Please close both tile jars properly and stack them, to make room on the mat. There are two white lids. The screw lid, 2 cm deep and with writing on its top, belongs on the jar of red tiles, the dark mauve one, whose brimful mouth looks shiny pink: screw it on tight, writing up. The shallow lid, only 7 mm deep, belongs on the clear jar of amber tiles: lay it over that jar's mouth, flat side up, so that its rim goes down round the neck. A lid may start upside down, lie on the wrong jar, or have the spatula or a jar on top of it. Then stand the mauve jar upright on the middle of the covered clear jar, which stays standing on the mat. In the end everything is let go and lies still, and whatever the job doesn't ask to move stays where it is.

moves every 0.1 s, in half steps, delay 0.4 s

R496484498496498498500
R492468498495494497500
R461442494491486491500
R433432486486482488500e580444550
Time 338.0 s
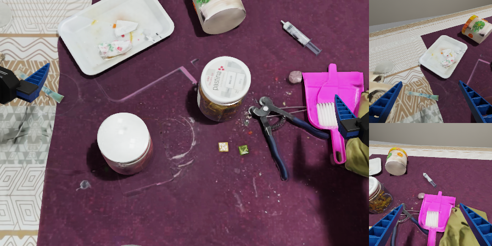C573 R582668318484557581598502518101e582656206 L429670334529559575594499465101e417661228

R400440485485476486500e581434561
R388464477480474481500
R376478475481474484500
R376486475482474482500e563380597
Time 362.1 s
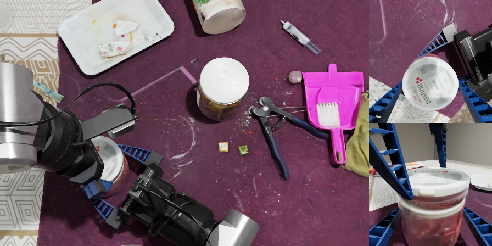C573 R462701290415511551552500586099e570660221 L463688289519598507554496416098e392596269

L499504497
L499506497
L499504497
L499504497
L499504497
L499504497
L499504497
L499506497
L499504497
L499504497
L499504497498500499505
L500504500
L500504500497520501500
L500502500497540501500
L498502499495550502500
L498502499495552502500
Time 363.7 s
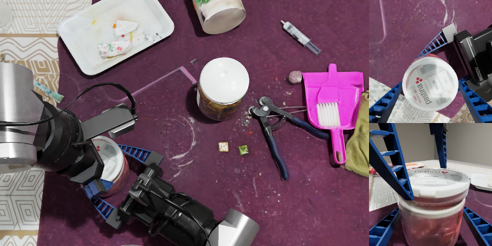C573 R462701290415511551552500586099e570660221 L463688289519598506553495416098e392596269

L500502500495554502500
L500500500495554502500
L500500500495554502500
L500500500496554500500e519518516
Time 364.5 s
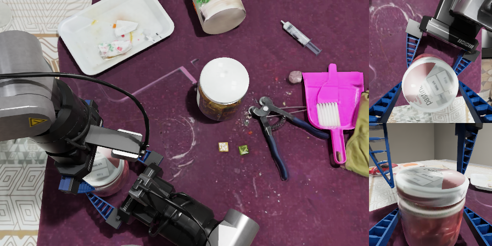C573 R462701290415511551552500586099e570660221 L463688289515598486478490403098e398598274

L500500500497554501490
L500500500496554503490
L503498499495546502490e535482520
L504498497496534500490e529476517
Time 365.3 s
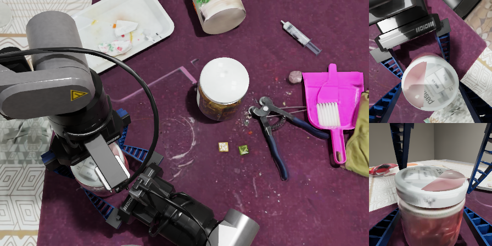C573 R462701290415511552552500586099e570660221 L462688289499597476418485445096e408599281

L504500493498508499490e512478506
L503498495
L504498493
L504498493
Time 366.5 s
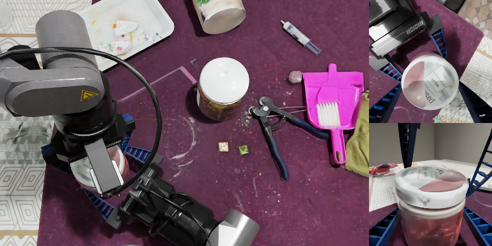C573 R462701290415511552552500586099e570660221 L462688290496597476412485455096e412595283

L503498495
R500500500500500500514 L503498495
L503500495
L503500495
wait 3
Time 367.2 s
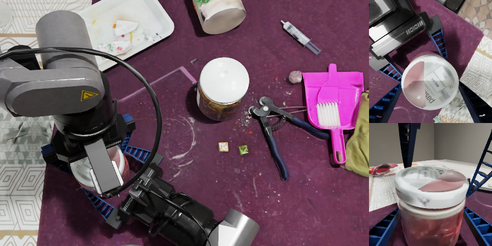C573 R462701290415511551552500586100e570660221 L462688289496597475411485456096e412595283

R508498497
R513498493
R528498485 L499496502
R540498478 L498494504e508478502
R563490464 L498478504e506466501
R580482453 L496466504
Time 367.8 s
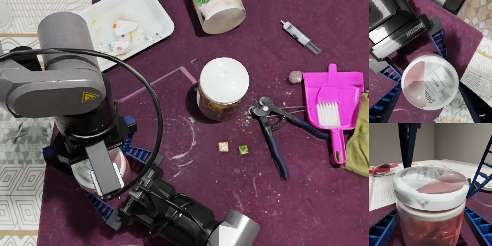C573 R463700289415511551551500586101e572660220 L463688289496597475411485456096e412594283

R572478456 L516440513502474501490
R557480462 L531420518503450499490
R537482476 L547416531505438498490
R524490483 L552426531503432499490
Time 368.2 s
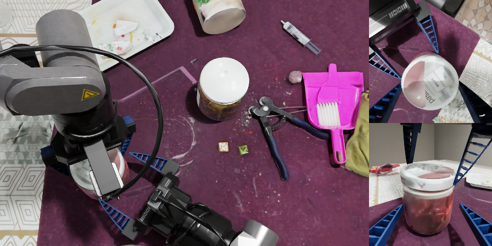C573 R474698283415510551552499586101e581656215 L462685288495596474412484456096e413590283

R511494492 L562434533504430497490
R504498497 L564440537505428498490e519458498
L570446540504430497490e525460499
L570450540503432499490
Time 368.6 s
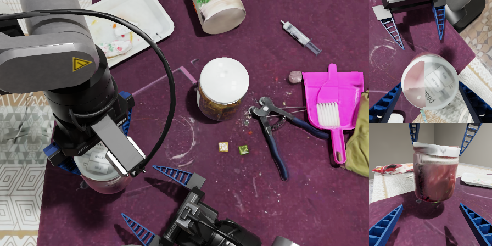C573 R483695277415511551552500586101e590652210 L472669291507596474445482418096e413582282

L573456541503430499490
L575460542505430498490
L575466547505430498490
L574470549503432499490
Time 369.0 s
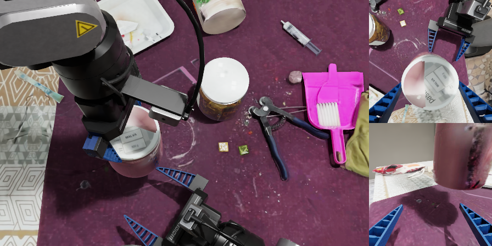C573 R483694277415511551552500586101e590651210 L483659297518596481489482402096e418576282

L575478551503432499490e551496510
L573486550504434500490e555502512
L560494546504448497490
L546500541504458497490
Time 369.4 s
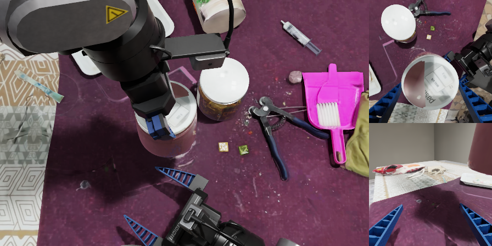C573 R483694277415511551552500586101e590651210 L498653305524597493541483410096e426572283

L528504534504470500490
L518502522505484498490
L511496514504492497490e503508504
L506494510e498508504
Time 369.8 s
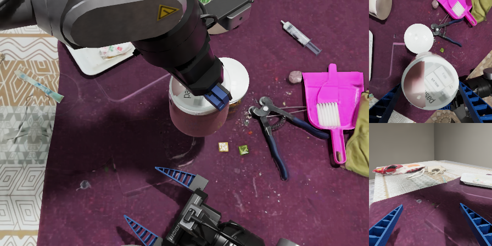C573 R483694277415511551552500586101e590651210 L510653314524597504575484436096e435572285

L506494505
L505494507
L505494507
L505492507
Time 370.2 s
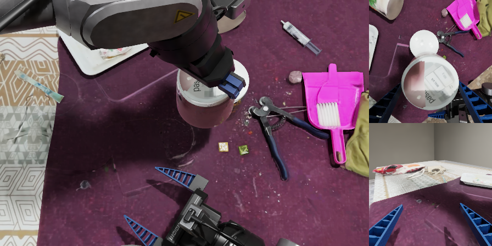C573 R483694277415511551552500586101e590651210 L512654316524597506579484441096e438573285

L505492507
L505492507
L505492507
L505492507
L504494506
L503496504
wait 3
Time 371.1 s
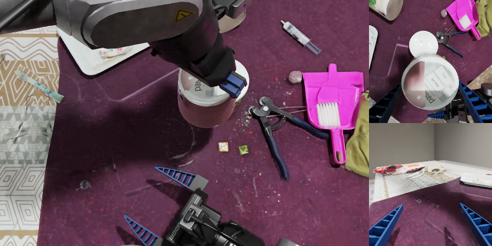C573 R483694277415511551552500586101e590651210 L512654316524597507579484441096e438573285

L505500507
L509502513
L518506522
L525510531
L531512540
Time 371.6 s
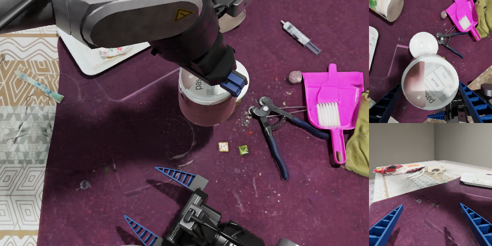C573 R483694277415511551552500586101e590651210 L513653317525597508579484441096e439574285

L534514544
L528518534
L522520522
L510522507
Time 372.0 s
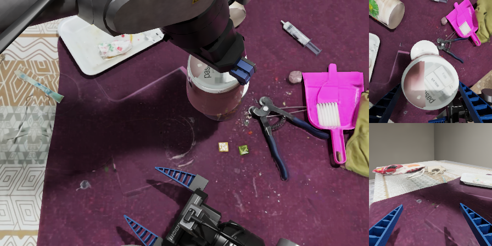C573 R483694277415511551552500586101e590651210 L517654324525597508579485440096e445577286

L503520499
L499516497
L499514497
L499510497
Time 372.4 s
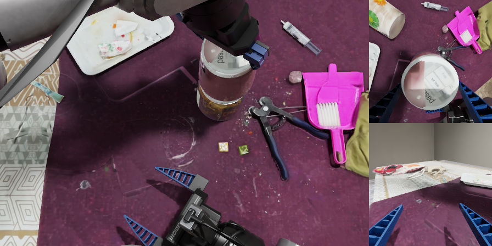C573 R483694277415511551552500586101e590651210 L522658330525597508579484441096e453582287

L499508497
L499506497
L499504497
L498504499
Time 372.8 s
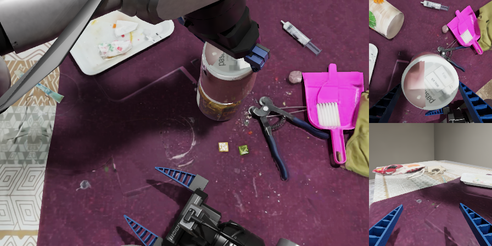C573 R483694277415511551552500586101e590651210 L522659329525597508579484441096e454583287

L498504499
L498504499
L496504498
L496504498
L497504501
L497504501
L498504499
L498504499
L498504499
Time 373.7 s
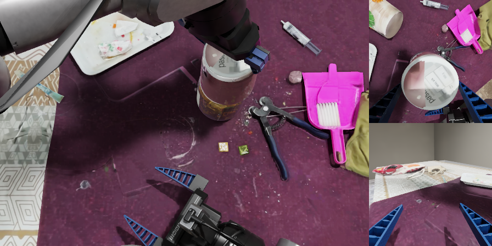C573 R483694277415511551552500586101e590651210 L522660329525597507579484441096e454583287

L498504499
L498504499499500502514
L498504499499500502506
L497504496
L496506494
L497506496
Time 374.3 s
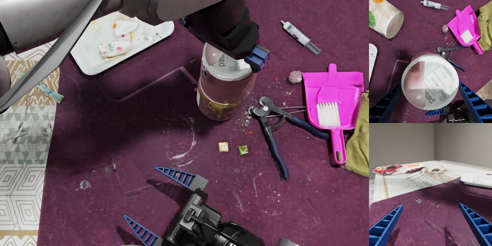C573 R483694277415511551552500586101e590651210 L522660330525597508579484441097e454583287

L496506498
L493506492
L489506486
L482502478
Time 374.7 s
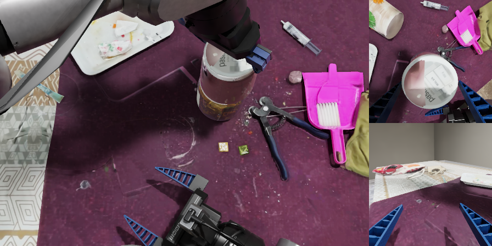C573 R483694277415511551552500586101e590651210 L522659330525597508579484441100e454583287

L474502471
L467476463
L463450459
L465450458
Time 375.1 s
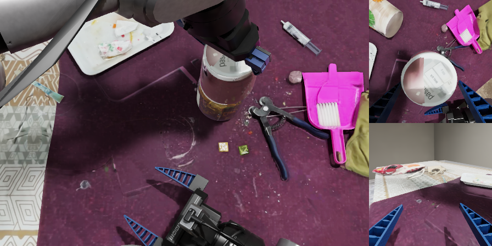C573 R483694277415511551552500586101e590651210 L521659327525596508579484441100e450580287

L470466458
L476482468e466492496
L483490480e476502499
L490502488
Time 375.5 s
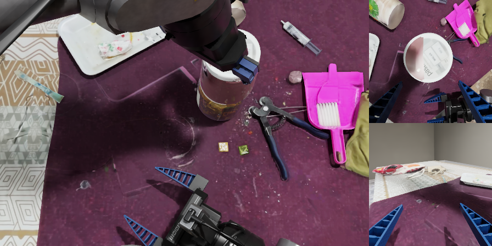C573 R483694277415511551552500586101e590651210 L514650319525597508579484441100e441574285

L494506495
L495508497
L495508497
L495508497
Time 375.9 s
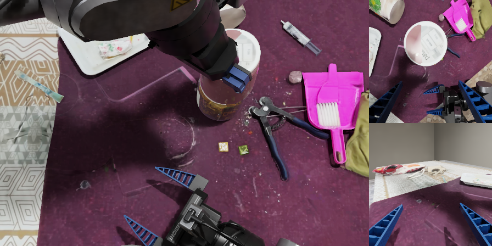C573 R483694277415511551552500586101e590651210 L512647316525596508579484441100e436572285

L495508497
L495506497
L496504498
hold
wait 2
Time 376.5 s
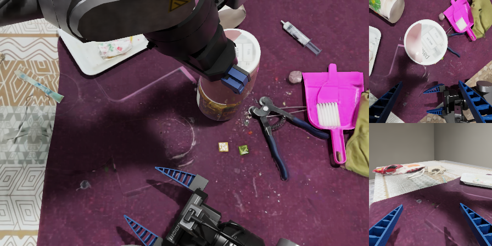C573 R483694277415511551552500586101e590651210 L512647315525597507579484441100e436572285

hold
hold
hold
hold
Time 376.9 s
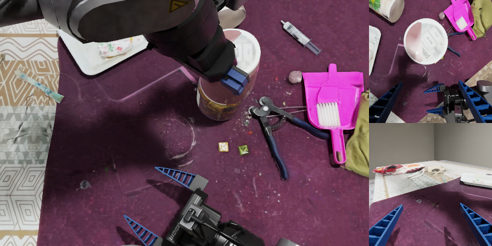C573 R483694277415511551552500586101e590651210 L512647315525597507579484441100e436572285

hold
hold
hold
hold
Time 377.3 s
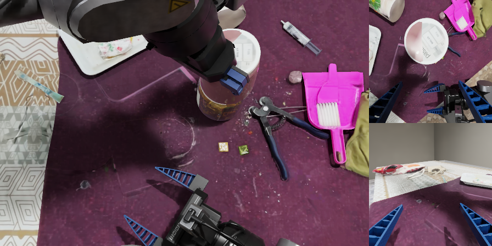C573 R483694277415511551552500586101e590651210 L511647315524597507579485441100e436572285

hold
hold
hold
hold
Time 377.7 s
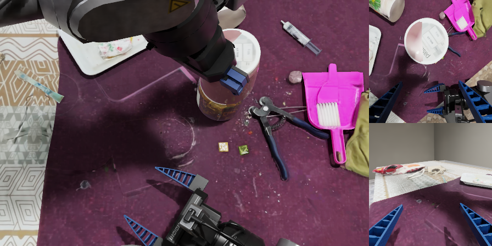C573 R483694277415511551552500586101e590651210 L511647315524597507579485441100e436572285

done
